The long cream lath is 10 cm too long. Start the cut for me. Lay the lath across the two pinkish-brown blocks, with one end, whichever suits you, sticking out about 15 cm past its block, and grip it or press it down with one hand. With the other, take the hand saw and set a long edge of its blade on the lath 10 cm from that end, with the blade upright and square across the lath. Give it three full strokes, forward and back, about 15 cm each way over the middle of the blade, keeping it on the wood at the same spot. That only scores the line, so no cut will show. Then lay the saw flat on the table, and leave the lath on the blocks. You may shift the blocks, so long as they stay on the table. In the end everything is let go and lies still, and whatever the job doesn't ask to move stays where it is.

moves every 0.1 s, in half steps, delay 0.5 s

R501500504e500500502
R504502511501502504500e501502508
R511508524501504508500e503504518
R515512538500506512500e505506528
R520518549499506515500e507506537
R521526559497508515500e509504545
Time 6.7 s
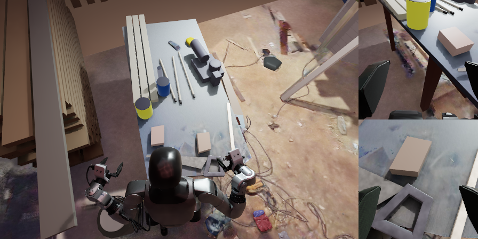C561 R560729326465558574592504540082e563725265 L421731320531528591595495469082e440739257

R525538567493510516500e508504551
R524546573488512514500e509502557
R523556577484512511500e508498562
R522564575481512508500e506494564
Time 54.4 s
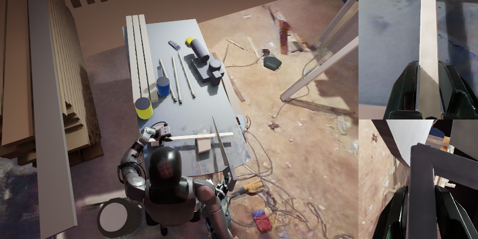C561 R570756304554528579501405533024e546712238 L493760362576565506509499400020e439726316

R499500525
R500500522
R500500522
R499502525
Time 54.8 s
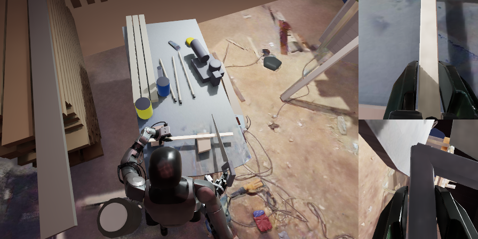C561 R570757310554528579502406533024e547717241 L493760362576565506509499400020e439726316

R499502527
R499502527
R499502527
R497502527
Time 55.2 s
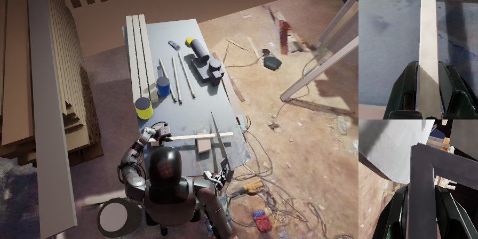C561 R569757315555528579501406533024e548722245 L493760362576565506509499400020e439726316

R499502525
R499502525
R499502525
R497504527
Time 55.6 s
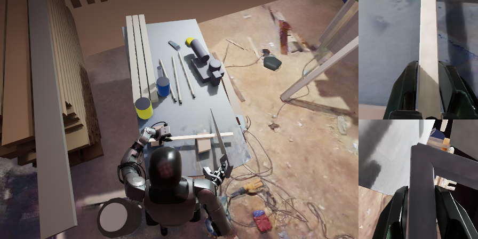C561 R569758322555528579501406533024e549727250 L493760362576565506509499400020e439726316

R497504529
R497504527
R497502525
R497502525
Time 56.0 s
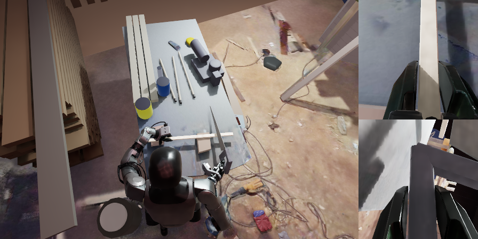C561 R568758327555528579501406533024e550730254 L493760362576565506509499400020e439726316

R499500506
R501498484
R502496469
R503496465
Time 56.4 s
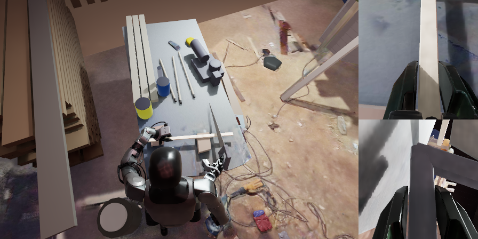C561 R568759332555528579501406533024e550733259 L493760362576565506509499400020e439726316

R503496463
R503496463
R503496465e508478476
R502496467e508478476
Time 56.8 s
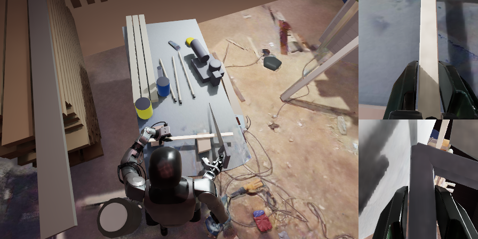C561 R568759333555528579500406533024e550733260 L493760362576565506509499400020e439726316

R503496465
R503496461
R505496460
R505496462
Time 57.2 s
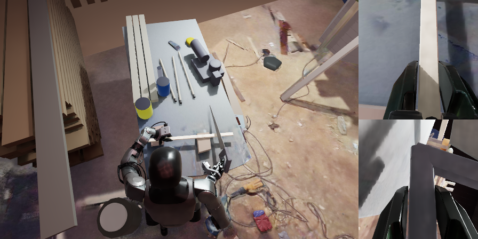C561 R568758327555528579500406533024e550730254 L493760362576565506509499400020e439726316

R505496462
R506496466
R506496466
R505494464
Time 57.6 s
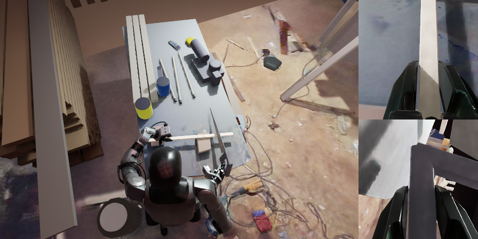C561 R568757322555528579500406533024e550726250 L493760362576565506509499400020e439726316

R507494462
R507494462
R507494462
R507494460
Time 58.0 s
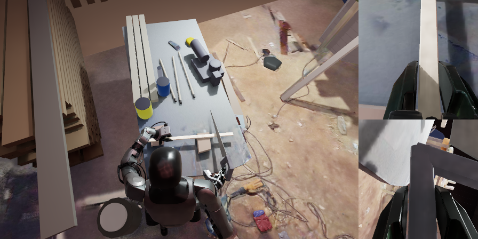C561 R569757316555528579500406533024e549722246 L493760362576565506509499400020e439726316

R505494464
R505494464
R505494464
R507494460
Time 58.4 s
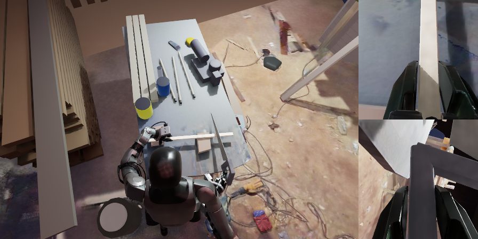C561 R569756310555528579501406533024e549717242 L493760362576565506509499400020e439726316

R507494460
R507494462
R507494464
R507494464
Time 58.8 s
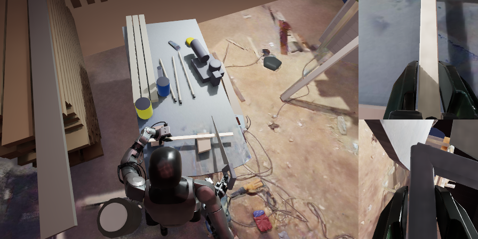C561 R570756305555528579501406533024e547713239 L493760362576565506509499400020e439726316

R507496484
R503498506
R502500522
R499498527
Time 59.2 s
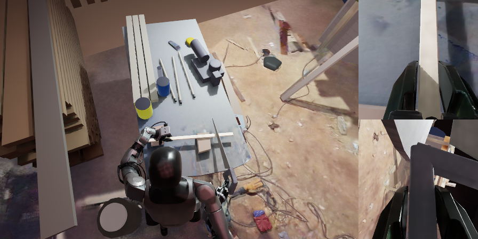C561 R570755299555529579502406533024e546708237 L493760362576565506509499400020e439726316

R499498527
R499498525
R498500523
R498500523
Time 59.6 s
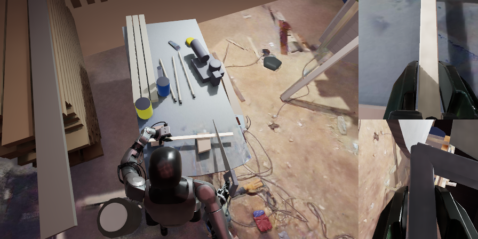C561 R571756298555528579502405533024e546707237 L493760362576565506509499400020e439726316

R499500525
R499500527
R499500527
R499500525
